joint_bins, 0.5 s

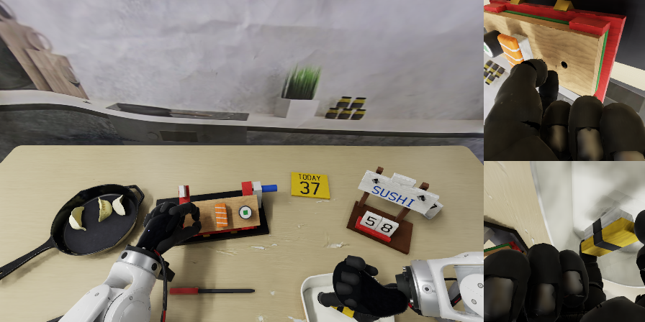R joints -78 -24 42 -95 -91 -32 -34, 322 -208 42, -7 4 -100, -50 -87 0, 47, tips -51 -132 189, -35 -193 191, -26 -129 97, -21 -133 86, 2 -125 79. L joints 94 -70 -66 -88 47 0 17, 486 87 91, 36 -83 -43, 93 35 12, 0, tips -21 144 195, -7 145 184, -20 121 110, -9 124 99, 0 121 84. Camera 163 -12 615, 70 1 -72, 0 -100 -1

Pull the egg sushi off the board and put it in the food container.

129 127 128 130 127 128 126 163 121 133 128 124 124 129 128 128 128 128 128 128 128 128 128 128 128 128 128 128 128 128 0 128 128 128 128 128 128 128 128 128 128 128 128 128 128 128
